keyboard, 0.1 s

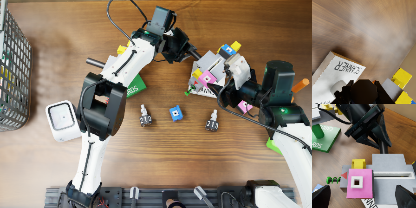R 178 715 308, -58 54 61, 72 0 69, 73. L 111 813 454, 71 67 21, 52 -70 48, 20. Camera 906, -1 95 30, 100 1 0

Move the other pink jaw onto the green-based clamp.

R> a3 f6 w2 L> x6
